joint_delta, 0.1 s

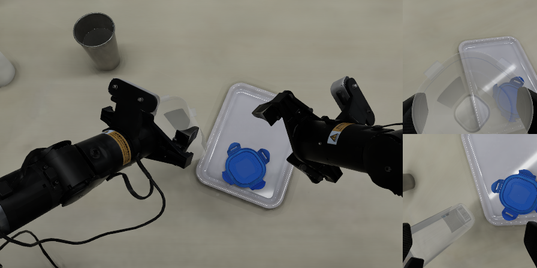R joints 24 69 -47 19 40 55, 259 -128 219, 40 44 -80, -53 -60 -60, 99. L joints -43 76 -42 15 9 -29, 279 51 208, 58 -48 -66, -52 -84 16, 79. Camera 46 -7 782, 35 1 -94, 3 -100 0

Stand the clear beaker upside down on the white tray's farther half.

R468424519562482518501 L500487532466404446489
